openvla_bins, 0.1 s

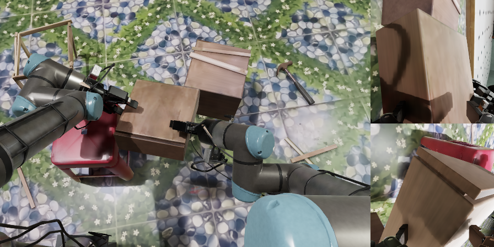R -13 6 860, -65 -14 75, -74 -13 -66, 88. L -177 -43 870, 82 39 42, 54 -26 -80, 88. Camera 1156, -1 -36 -93

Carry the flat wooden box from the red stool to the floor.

132 128 130 122 127 128 255 132 128 131 121 127 128 255
